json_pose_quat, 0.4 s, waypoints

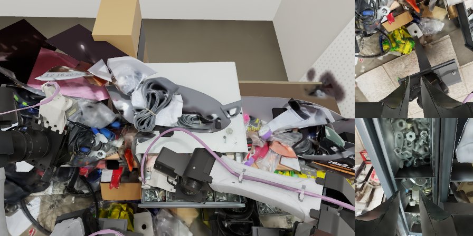R 115 -10 1237, -7 12 -99, 99 -7 -8, 25. L 160 322 1423, 43 -20 -88, -37 -93 3, 14. Camera -8 46 1953, 47 2 -88, 5 -100 1
{"right": {"position": [0.115, -0.010, 1.237], "rotation": [0.066, -0.731, -0.679, -0.015], "gripper": 0.025}, "left": {"position": [0.160, 0.322, 1.423], "rotation": [0.061, 0.952, -0.182, 0.240], "gripper": 0.014}}

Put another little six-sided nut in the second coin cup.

{"right": {"position": [0.117, -0.009, 1.302], "rotation": [0.061, -0.759, -0.648, -0.029], "gripper": 0.024}, "left": {"rotation": [0.062, 0.951, -0.182, 0.241], "gripper": 0.013}}
